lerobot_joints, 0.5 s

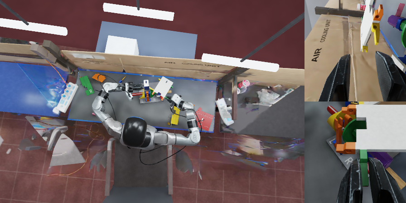R joints -11 -80 11 -12 61 12 53, 263 -146 148, 32 83 -46, 92 -38 -5, 8. L joints -62 63 -57 22 14 -62 0, 307 33 182, 20 -97 -12, -13 9 -99, 25. Camera 55 -72 1270, 15 2 -99, 15 -99 0
{"right_j1.pos": -11.4, "right_j2.pos": -80.4, "right_j3.pos": 11.1, "right_j4.pos": -12.0, "right_j5.pos": 61.2, "right_j6.pos": 11.8, "right_j7.pos": 52.6, "right_grip.pos": 10, "left_j1.pos": -61.7, "left_j2.pos": 62.8, "left_j3.pos": -57.0, "left_j4.pos": 21.8, "left_j5.pos": 14.3, "left_j6.pos": -62.3, "left_j7.pos": 0.1, "left_grip.pos": 31}

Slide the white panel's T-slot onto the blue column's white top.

{"right_j1.pos": -18.7, "right_j2.pos": -77.2, "right_j3.pos": 13.9, "right_j4.pos": -12.6, "right_j5.pos": 59.0, "right_j6.pos": 12.1, "right_j7.pos": 58.5, "right_grip.pos": 0, "left_j1.pos": -65.3, "left_j2.pos": 57.5, "left_j3.pos": -51.8, "left_j4.pos": 31.2, "left_j5.pos": 30.9, "left_j6.pos": -70.2, "left_j7.pos": 9.7, "left_grip.pos": 33}
